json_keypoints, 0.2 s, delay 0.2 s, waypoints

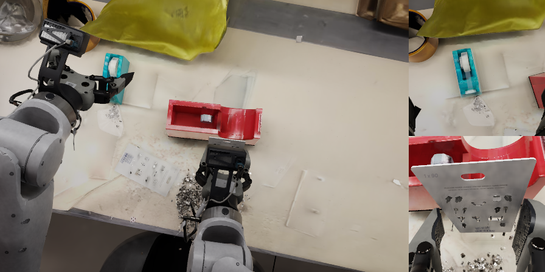R 347 -17 100, 85 9 -51, 6 -99 -8, 69. L 452 245 215, 79 -11 -60, -14 -99 -1, 121. Camera 233 4 926, 17 3 -99, 19 -98 0
{"right": {"points": [244.3, -28.2, 161.2, 344.3, 26.9, 103.5, 349.3, -61.5, 96.1]}, "left": {"points": [357.4, 258.0, 287.4, 442.3, 175.5, 214.5, 462.6, 314.6, 216.1]}}

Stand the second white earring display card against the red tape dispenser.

{"right": {"points": [255.9, -27.8, 143.8, 356.1, 25.5, 86.4, 361.5, -58.3, 79.9]}}
